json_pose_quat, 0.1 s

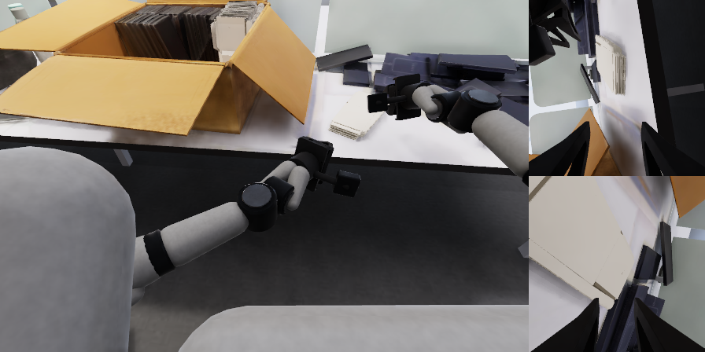R 711 -261 98, 80 23 -55, 53 15 83, 28. L 520 -72 76, 75 -59 -30, -24 18 -95, 41. Base. Camera 65 61 471, 70 1 -72, 0 -100 -1
{"right": {"position": [0.711, -0.261, 0.098], "rotation": [0.286, 0.531, 0.703, 0.378], "gripper": 0.028}, "left": {"position": [0.520, -0.072, 0.076], "rotation": [0.259, -0.357, 0.722, -0.533], "gripper": 0.041}, "base": [0.000, 0.000, 0.000]}

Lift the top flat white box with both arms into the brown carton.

{"base": [0.005, -0.008, 0.008]}
